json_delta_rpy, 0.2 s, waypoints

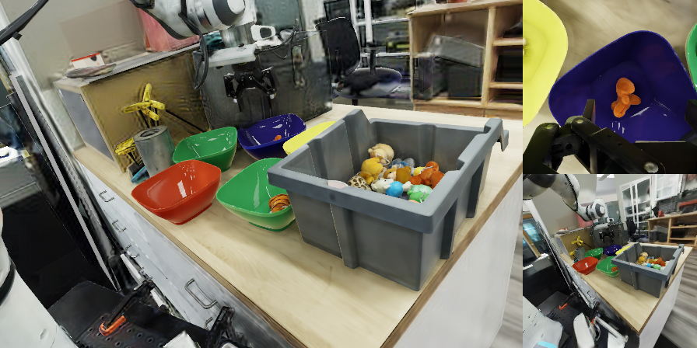R 713 69 164, -1 0 -100, -8 100 0, 87. Camera -25 -411 434, 72 51 -47, 46 -86 -23

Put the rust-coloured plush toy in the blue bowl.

{"done": true}
